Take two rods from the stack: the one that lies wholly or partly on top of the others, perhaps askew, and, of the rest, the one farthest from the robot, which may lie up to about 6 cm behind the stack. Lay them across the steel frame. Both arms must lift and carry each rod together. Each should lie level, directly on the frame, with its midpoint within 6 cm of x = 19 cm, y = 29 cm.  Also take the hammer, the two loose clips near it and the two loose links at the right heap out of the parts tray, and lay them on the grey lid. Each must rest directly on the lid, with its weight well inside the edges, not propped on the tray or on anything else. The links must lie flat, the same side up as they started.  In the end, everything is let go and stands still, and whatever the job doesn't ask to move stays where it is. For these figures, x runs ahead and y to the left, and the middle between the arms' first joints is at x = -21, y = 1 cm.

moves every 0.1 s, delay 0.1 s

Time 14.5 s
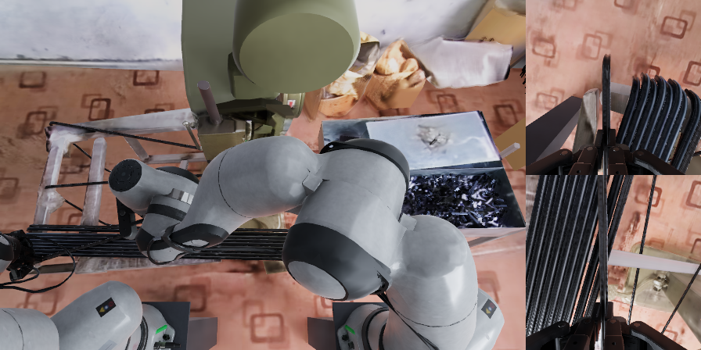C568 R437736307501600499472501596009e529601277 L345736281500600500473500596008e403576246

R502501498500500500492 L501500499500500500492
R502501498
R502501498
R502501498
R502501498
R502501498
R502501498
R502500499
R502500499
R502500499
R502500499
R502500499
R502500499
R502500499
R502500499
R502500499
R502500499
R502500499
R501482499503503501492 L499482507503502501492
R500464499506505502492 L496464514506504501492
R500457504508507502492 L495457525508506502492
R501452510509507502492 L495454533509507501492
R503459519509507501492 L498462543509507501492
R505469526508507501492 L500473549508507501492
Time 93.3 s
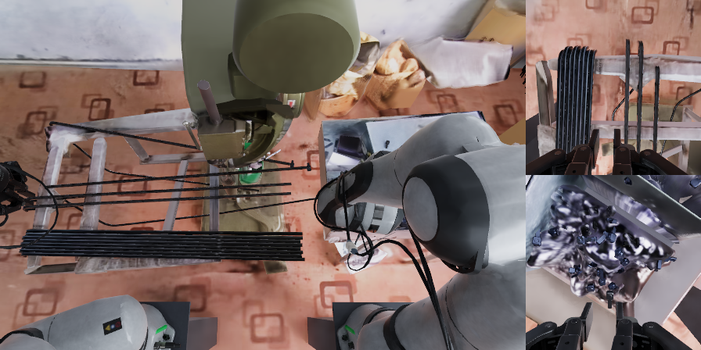C568 R568753322500600500557500418029e568585277 L354700313500600500494500600019e415574229

R499500495
R499500495
R499500495
R500500495
R500499495
R501499496
R501499497
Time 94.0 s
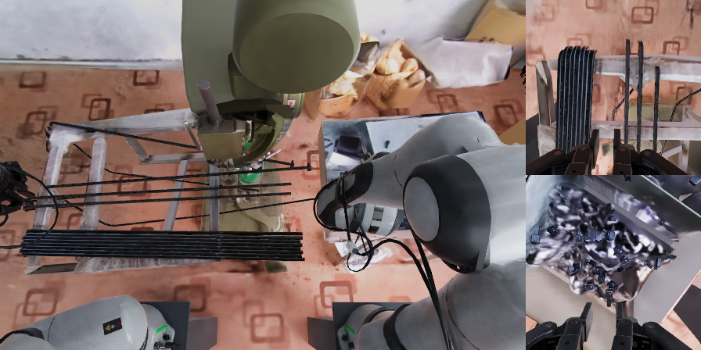C568 R568753321500600500557500417029e568585277 L354700313500600500494500600019e415574229

R500499498
R500499498
R500499498
R501499498
R501499498
R501499499
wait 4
R500510499500501500500
R500519498
R500523498
R501527498499501500500
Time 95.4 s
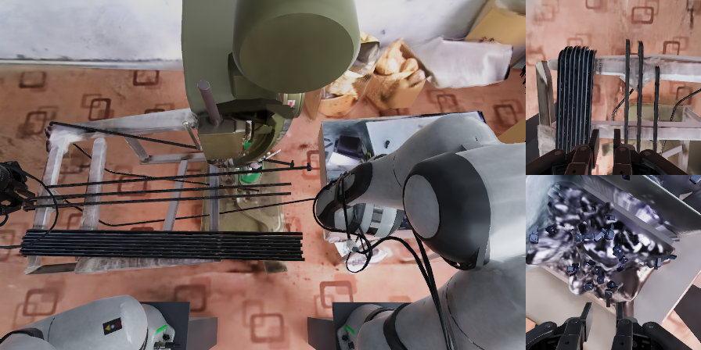C568 R568755320500600501556501417029e568587280 L354700313500600500494500600019e415574229

R500526500
R499523504
R498520506
R498517507
R498515507
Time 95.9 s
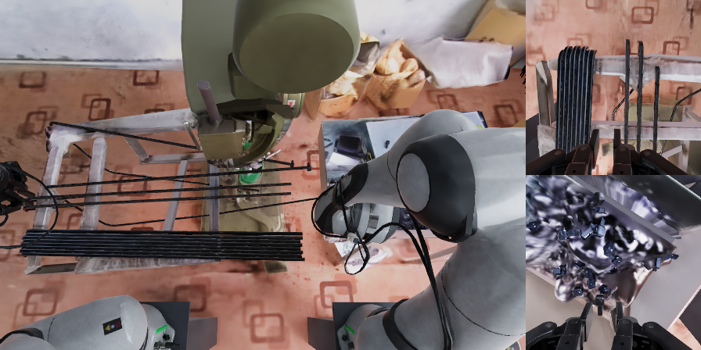C568 R568762319500600500556500417029e569592287 L354700313500600500494500600019e415574229

R498514507
R498514506
R498513506
R499510506
R499508506
